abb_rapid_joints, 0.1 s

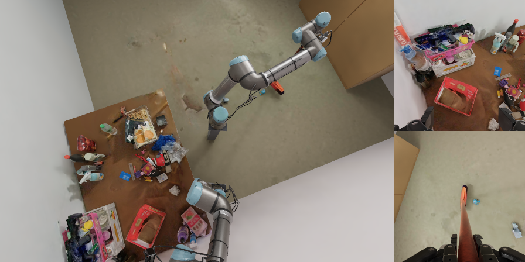R joints -61 -66 49 -90 -85 -107, -554 -797 1215, -20 -22 -96, 65 70 -29, 26. L joints -24 -91 -29 -138 65 -116, 370 529 1496, 46 0 -89, 1 -100 0, 88. Camera 162 122 2456, 1 -19 -98, -100 -5 0
T_ROB_R: MoveAbsJ [-60.8,-65.6,49.2,-90.2,-84.7,-106.9], vmax, fine, tool0;
T_ROB_R: g_MoveTo 26.0;
T_ROB_L: MoveAbsJ [-23.6,-90.9,-29.3,-137.8,64.6,-116.4], vmax, fine, tool0;
T_ROB_L: g_MoveTo 87.5;

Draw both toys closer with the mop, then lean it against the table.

T_ROB_R: MoveAbsJ [-60.4,-64.4,51.6,-93.1,-84.9,-106.6], vmax, fine, tool0;
T_ROB_R: g_MoveTo 0.0;
T_ROB_L: g_MoveTo 87.6;
